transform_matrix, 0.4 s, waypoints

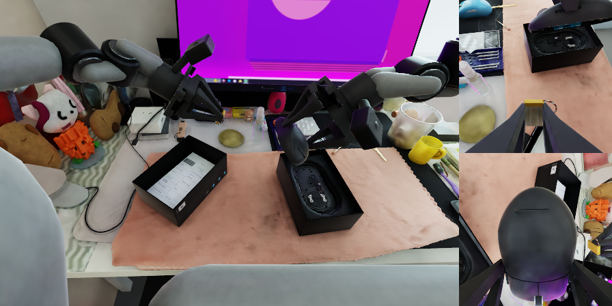R 375 -63 171, -8 75 -66, 22 66 72, 59. L 436 85 172, -8 -82 -57, -100 8 3, 16. Base. Camera 64 59 444, 69 0 -72, 0 -100 0
right matrix: -0.972 0.222 -0.076 0.375 0.092 0.660 0.746 -0.063 0.216 0.718 -0.662 0.171; gripper: 0.059
left matrix: -0.023 -0.997 -0.078 0.436 -0.572 0.077 -0.817 0.085 0.820 0.026 -0.572 0.172; gripper: 0.016
base: 0.000 0.000 0.000

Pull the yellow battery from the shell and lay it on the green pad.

right matrix: -0.989 0.130 -0.074 0.369 0.075 0.858 0.509 -0.086 0.130 0.498 -0.858 0.161; gripper: 0.019
left matrix: -0.254 -0.967 0.015 0.467 -0.770 0.193 -0.608 0.084 0.585 -0.166 -0.794 0.159; gripper: 0.000
